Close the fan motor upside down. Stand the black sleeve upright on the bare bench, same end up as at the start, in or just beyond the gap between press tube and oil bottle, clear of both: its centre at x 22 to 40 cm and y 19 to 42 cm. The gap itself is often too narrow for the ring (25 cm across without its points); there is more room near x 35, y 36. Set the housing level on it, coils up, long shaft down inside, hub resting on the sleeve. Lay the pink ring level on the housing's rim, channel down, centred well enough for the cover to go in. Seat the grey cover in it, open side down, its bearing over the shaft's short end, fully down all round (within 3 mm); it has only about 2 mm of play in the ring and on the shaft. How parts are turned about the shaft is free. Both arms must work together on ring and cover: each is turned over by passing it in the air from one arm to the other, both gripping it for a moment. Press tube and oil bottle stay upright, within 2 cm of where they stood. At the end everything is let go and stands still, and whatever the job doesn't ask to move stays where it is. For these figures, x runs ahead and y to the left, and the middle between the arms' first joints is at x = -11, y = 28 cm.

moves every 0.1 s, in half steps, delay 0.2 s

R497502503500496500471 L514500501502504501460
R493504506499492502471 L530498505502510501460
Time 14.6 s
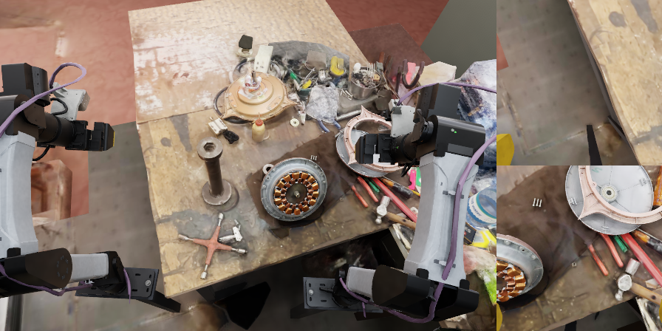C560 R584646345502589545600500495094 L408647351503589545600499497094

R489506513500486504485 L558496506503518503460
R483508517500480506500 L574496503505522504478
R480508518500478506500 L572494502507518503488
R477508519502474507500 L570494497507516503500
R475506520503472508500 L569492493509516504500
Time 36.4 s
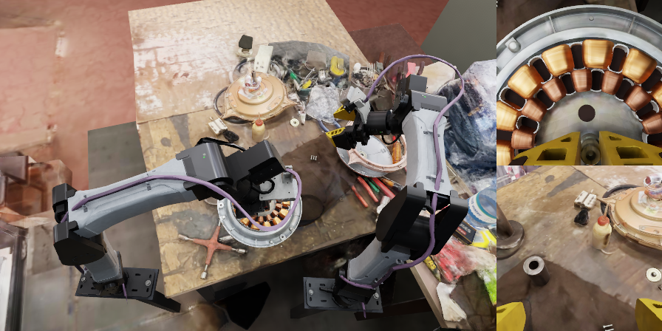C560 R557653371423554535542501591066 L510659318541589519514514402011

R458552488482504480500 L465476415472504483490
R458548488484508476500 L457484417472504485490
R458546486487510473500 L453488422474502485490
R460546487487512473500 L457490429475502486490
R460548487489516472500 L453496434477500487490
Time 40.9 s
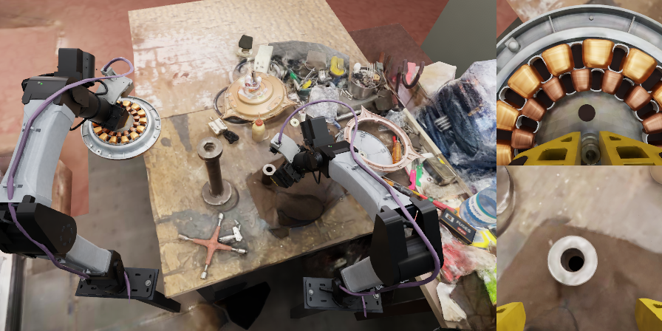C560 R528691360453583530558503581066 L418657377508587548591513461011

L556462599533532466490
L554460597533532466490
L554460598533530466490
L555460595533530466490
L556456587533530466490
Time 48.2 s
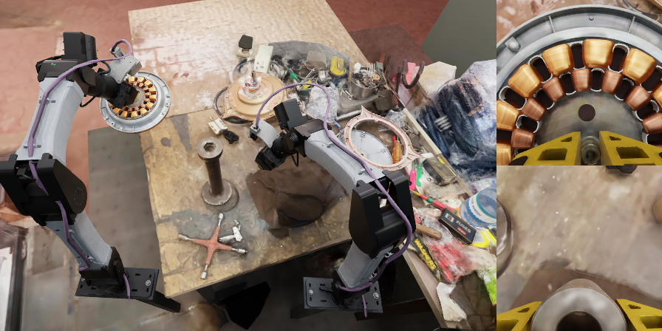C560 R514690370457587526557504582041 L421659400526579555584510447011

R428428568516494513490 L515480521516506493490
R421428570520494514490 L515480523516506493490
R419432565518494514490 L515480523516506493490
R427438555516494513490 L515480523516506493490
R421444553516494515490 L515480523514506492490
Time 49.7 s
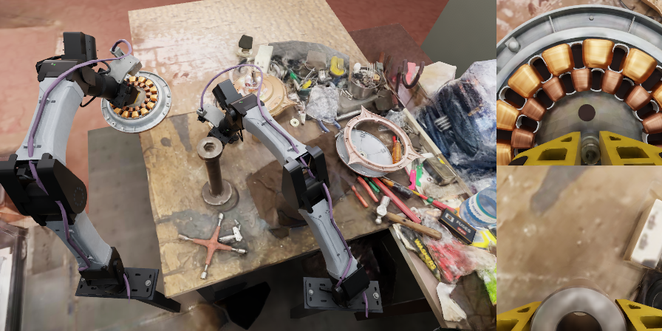C560 R477699392457588519549505587041 L422659400528579555584508446011

R480456524517498517490 L504482523515502500490
R480456524519498518490 L504482523515502500490
R479450526521498519490 L501482524515502500490
R476444529522498520490 L504482523515502500490
R480452524519498518490 L504482523515502500490
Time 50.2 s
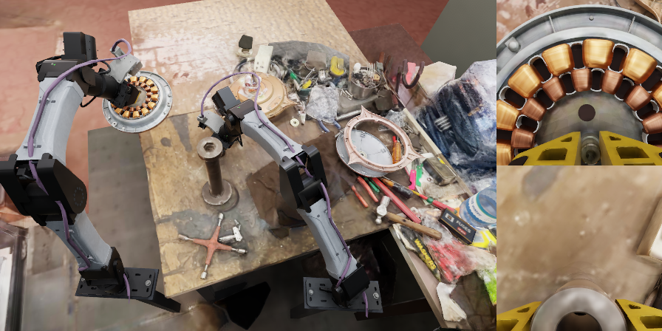C560 R478706391459590517549507587041 L422659400529578555583507445011

R481460521516498515490 L503482525515502500490
R485468518514498514490 L503482525515502500490
R488474515512498513490 L501482524515502500490
R489482511511498511490 L501482524515502500490
R489490511507500509490 L501482524515502500490
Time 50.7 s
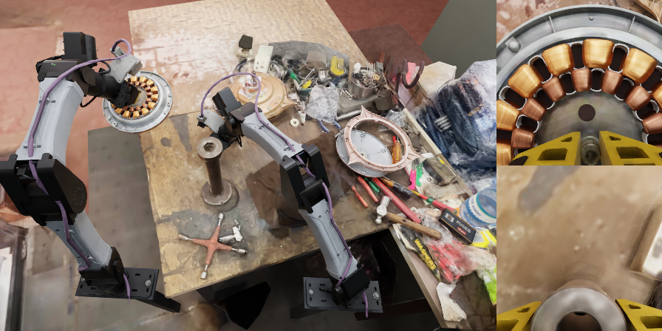C560 R476706393455587521549504587041 L422659400529578555583507445011

R492498510505500509490 L501482524514502501490
R493502508504500506490 L501482524514500501490
R494506504504498506490 L501482524514500501490
R497512503 L501482524514500501490
R500518500 L501482524514500501490
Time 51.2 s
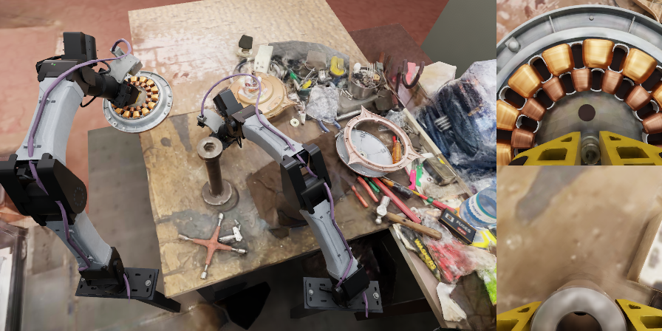C560 R475706394452584525549502587041 L422658400530578555583507445011

R501520498 L501482524514500501490
R501520498 L499482523514500501490
R501524498 L497482525514500501490
R501524498 L497482525514500501490
R501524498 L497482525514500501490
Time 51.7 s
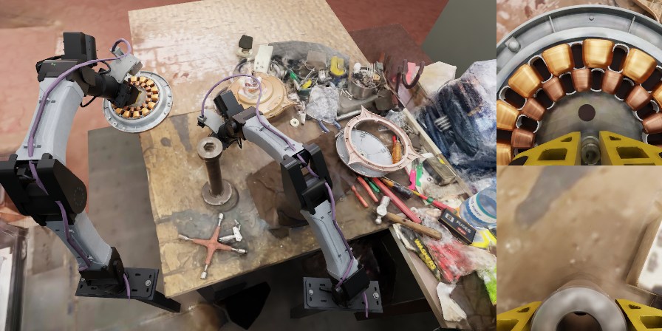C560 R475706395450583526549502587041 L422658400530578555583507445011

R501524498 L499482523514500501490
R501524498 L499482523514500501490
R501524498 L499482523514500501490
R501524498 L497482525514500501490
R501524498 L497482525514500501490
R501524498 L497482525514500501490
R501524498 L499482523514500501490
R501524498 L499482523514500501490
R501522498496500499527 L499482523514500501490
R503520499496500499527 L497482525514500501490
R508506497498500499524 L497482525514500501490
R511488494 L497482525514500501490
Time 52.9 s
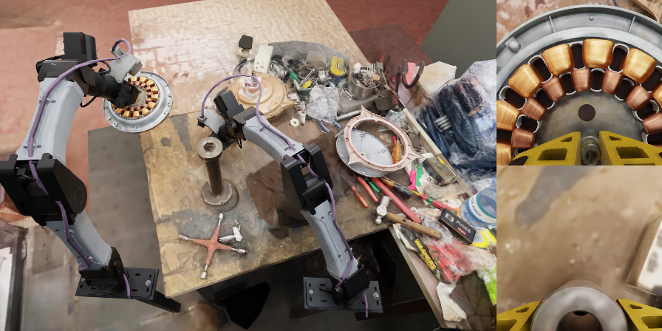C560 R475707395450583526549502587054 L422659400530578555583507445011

R518460492 L499482523514500501490
R523428492 L499482523514500501490
R529404492505500504500 L499482523514500501490
R532384491508500507500 L497482525514500501490
R534386496512500513500 L497482525514500501490
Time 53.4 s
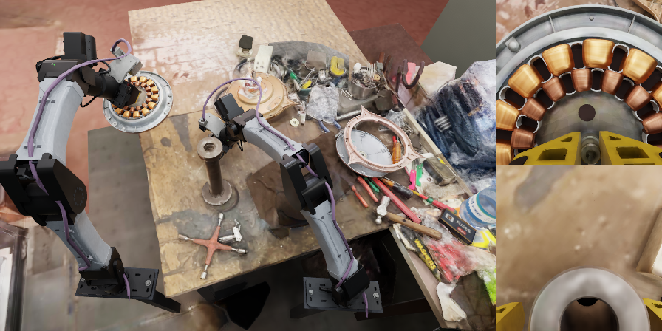C560 R476709392453585523549504587067 L422659400530578555583507445011

R539402500512502518500 L497482525514500501490
R539422500516500526500 L523486524513506501490
R533432504519500533500 L551490524513512501490
R531430504523500539500 L576492521513518501490
R526418506528498543500 L591496519511522500490
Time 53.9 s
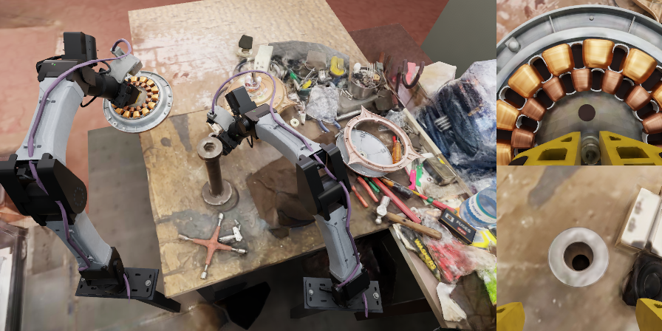C560 R484698390449582527551504586067 L423659400530578555583507445011

R523410502532498545500 L596498518511524500490
R522406500534498544500 L590500518509522499490
R512412503530496538500 L563496520512514498490
R512416496529496535500 L564492519512514498490
R517420489529496535500 L567486516513516499490
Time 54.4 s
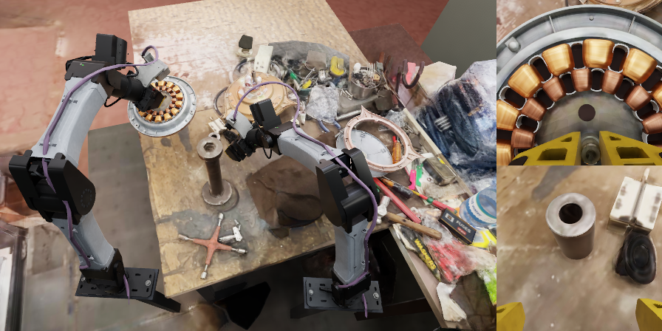C560 R493696386437570534552505585067 L442661398538579547573505432011

R521428485525496529500 L561484515514514497490
R524426488526496532500 L573488511512516498490
R525424491530496533500 L581490506512518498490
R521432491527498530500 L569488510512516496490
R520432497526498532500 L569488505512516496490
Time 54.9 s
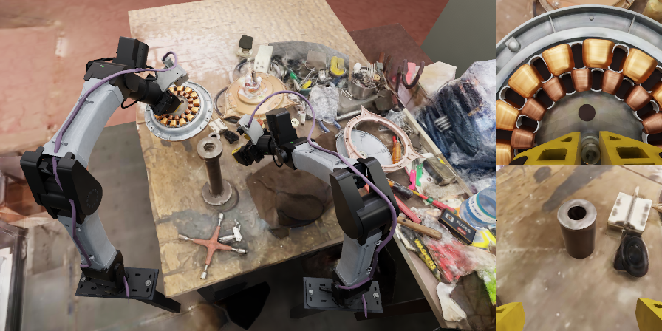C560 R497692382429559540552505585067 L452663396542580543567504426011

R519426505529500535500 L569488504510516495490
R528428507530500540500 L565488504512514496490
R530426505530502540500 L562488505510514495490
R530420501531500540500 L549486506510510495490
R529414496534498539500 L539486511510508495490
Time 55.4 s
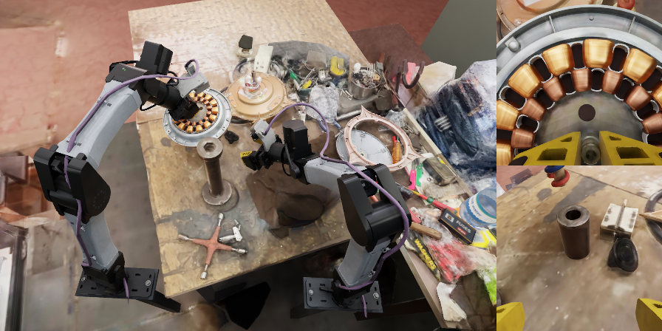C560 R504691379423545546553506584067 L466664392547581537558504418011

R532410489535496537500 L522484515510504495490
R534410483537496536500 L514482520510502495490
R534410475536496534500 L506480524512500496490
R531414469535494531500 L506480524512500496490
R525418475531494525500 L505482521510500495490
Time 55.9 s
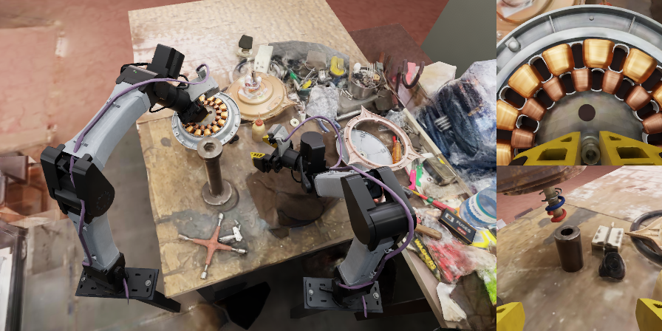C560 R512687377418523552555509583067 L472665389549581533552503415011

R520424478531494521500 L505482521510500495490
R517432479528494517500 L505482521510500495490
R517440479523494513500 L505482521510500495490
R516446481522496511500 L505482521510500495490
R515448482520496510500 L505482519510500495490
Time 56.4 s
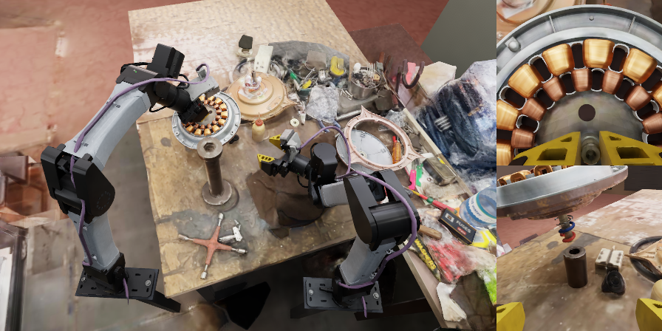C560 R516682372415508553553507584067 L472665389549581533553503415011

R514452482518496509500 L503484519510500495490
R515456482518496509500 L502488516510500497490
R514458486517498507500 L502488516508500497490
R511462489515498506500 L502488516510500497490
R507464494513498505500 L502488516510500497490
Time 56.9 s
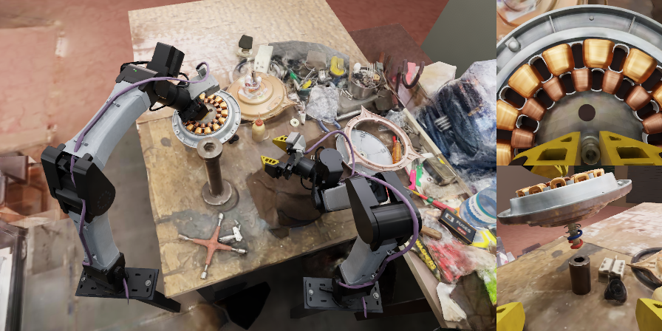C560 R518679370415502552552505585067 L473664390549580534553504415011

R506466496512498503500 L503490514508500497490
R506470496510500502500 L503490514508500497490
R507472498510500502500 L503490514508500497490
R507474498510500502500 L503490514508500497490
R507474498508500501500 L503490514508500497490
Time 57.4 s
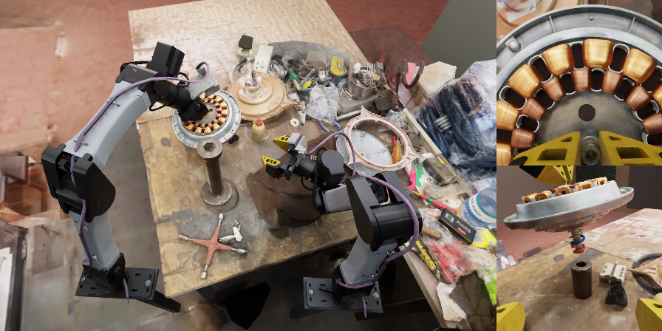C560 R519678369414499551551504586067 L473664390549580534553504415011

R507474498508500501500 L503490514508500497490
R507476498508500501500 L505490515508500497490
R507476498508500501500 L506490513508500497490
R507476498508500501500 L506490513508500497490
R507476498508500501500 L508490514508500497490
R507476498508500501500 L506490513508500497490
R505480498508500501500 L508490514508500497490
R503486499 L508490514508500497490
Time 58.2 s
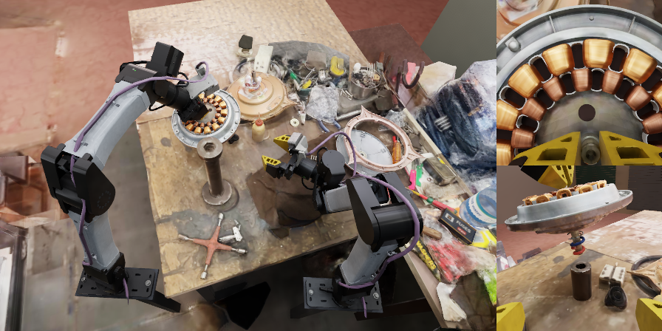C560 R519677369414499551551504586067 L472664390549580535553504415011

R500494500 L506488513508500497490
L506490513508500497490
L508490514508500497490
L508490514508500497490
L506490513508500497490
L506490513508500497490
L508490514508500497490
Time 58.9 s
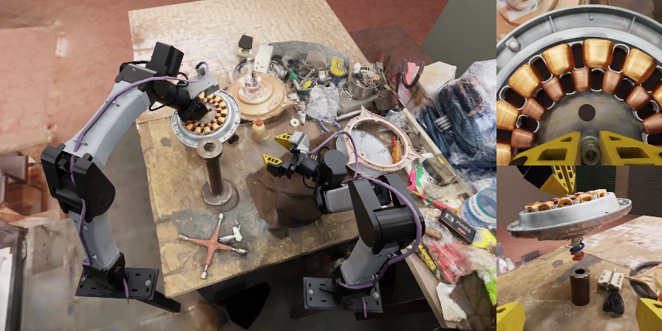C560 R519675368414497551551501586067 L472664390549580535553504415011

L508490514508500497490
L506490513508500497490
L508490514508500497490
L508498514507500498490
L508504514505500498490
L508504514
L509510514503500499490
L509514514
L509516514500502500490
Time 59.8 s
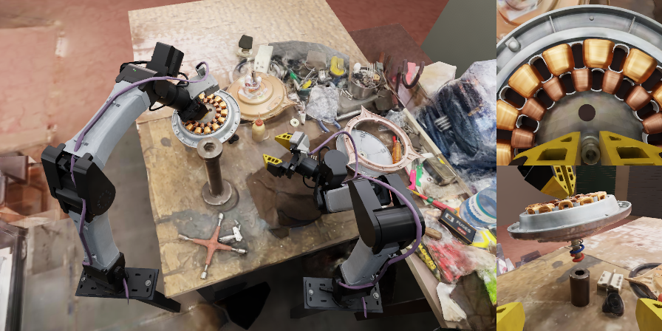C560 R519675368414496551551501586067 L472665390549580534553504415011

L509512514
L508510512
L507502509
L506494507
L506494507
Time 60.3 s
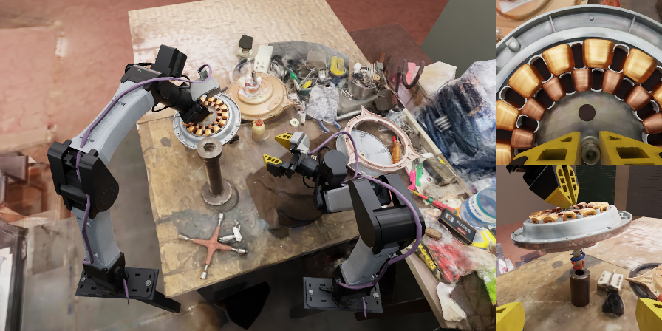C560 R519675368414496551551501586067 L473669391548582532553502415011

L506494507
L506494507
L508494507
L506494507
L506494507
L508494507
L509494506
L510494506
L510494506
L510494506
L510494506
L510494506
L509494506
L508494507
L506494507
L506494507
L506494507
L508494507
L509494506
L510494506505502498490
L510494506505502498490
L510492506505502498490
L509494506505502498490
L509492506505502498490
L508492507505502498490
L508494507
L508494507
L508492507
L508494507
L508492507
L510494508
L510494508505502498490
L510492508505502498490
L510492508505502498490
L510492508505502498490
L510492508505502498490
L508494507
L508492507505500498490
L507492509
L505492509
L505494510
L505492510505500498490
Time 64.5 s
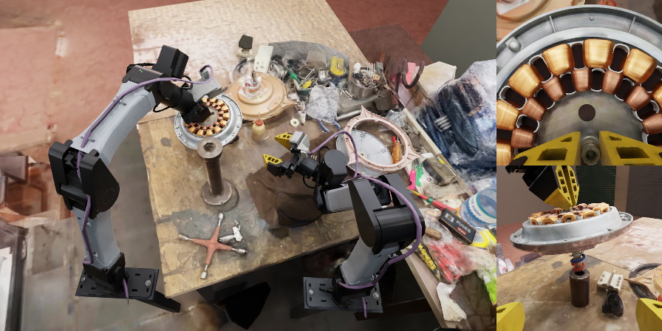C560 R519674369414496551551501586067 L474669391548582531552502415011

L505492510505500498490
L505500510
L505506510503500499490
L505506510
L505512509500500500490
L505516509
L505522509497500501490
L503524508496500500490
L503520508
L502514507
L502508505
L502502505
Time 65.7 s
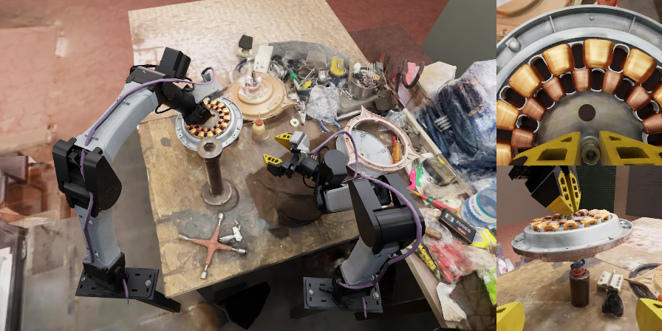C560 R519674369414496551551501586067 L474672391548583529552500415011

L502502505
L502502505
L502502505
L502502505
L502510505498500499490
L502518505
L502526505495500502490
L503530503493500502490
L503534503492500503490
L502536501490500503490
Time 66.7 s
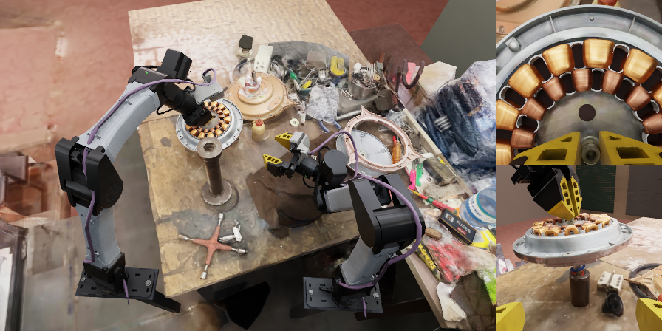C560 R519674369414496551551501586067 L474674392547584528552500415011

L501534498490500503490
L499532497490500503490
L500532496490500503490
L498534493488500504490
L498536493488500504490
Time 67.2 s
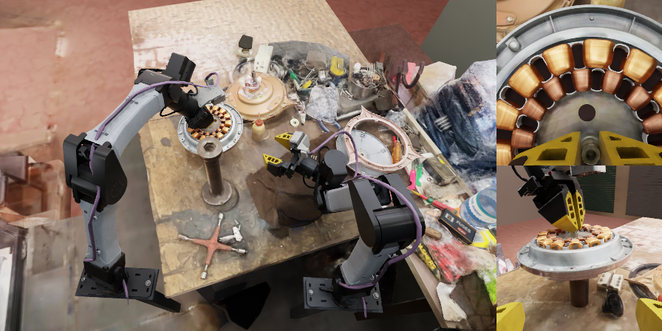C560 R519674369414496551551501586067 L475679393546585525552497415011

L497538490487500506490
L494540489487500506490
L490540487488498508490
L485544483485498511490
L484552481482498512490
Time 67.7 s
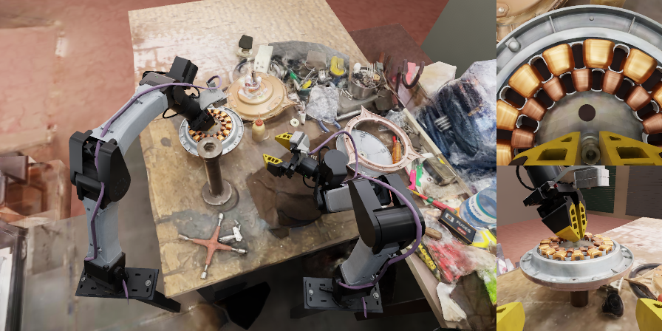C560 R519674369414496551551501586067 L475683393545586523552495415011

L481556477480498514490
L481560477480498514490
L480564475479498515490
L477570472476498516490
L476574469474498518490
L476576469474496518490
L474580468473496519490
L474578468473496519490
L474580468473498519490
L474578468473498519490
L474578468473498519490
L474578468473496519490
L474578468473496519490
L474578468473496519490
L474580468473498519490
L474578468473498519490
L474578468474498518490
L474578468474496518490
L474578468474496518490
L474578468474498518490
L474578468474498518490
L474578468474498518490
L475578466474498518490
L474578468474498518490
L474578468474496518490
L474578468474498518490
L474578468474498518490
L474578468474498518490
L476578467474498518490
L476578467474498518490
L476576469474498518490
L474576468474496518490
L476576469474498518490
L476576469474496518490
L474576468474496518490
L474576468474498518490
L476576469474498518490
L476576469474498518490
L476576467474498518490
L476576469474496518490
L474576468474496518490
L474576468474496518490
L476576469474498518490
L476576469474498518490
L474576468474498518490
L474576468474496518490
L476576469474496518490
L476576467474498518490
L474576468474498518490
L474576468474498518490
L476576469474496518490
L476576467474498518490
L476576467474498518490
L474576468474496518490
L474576468474496518490
L474576468474496518490
L474576468474498518490
L474576468474498518490
L476576467474498518490
L476576467474498518490
L476576467474498518490
L476576469474496518490
L476576469474496518490
L476574469474496518490
L476574469474498518490
L476574469474498518490
L476574469474498518490
L476574469474498518490
R515498517492508499483 L476574469474498518527
R531496536484516498483 L476574469474498518527
R549490549476524495490 L476550469477498515521
R558480555474528494500 L468530462476496516500
R565478549473532492500 L468502462482498514500
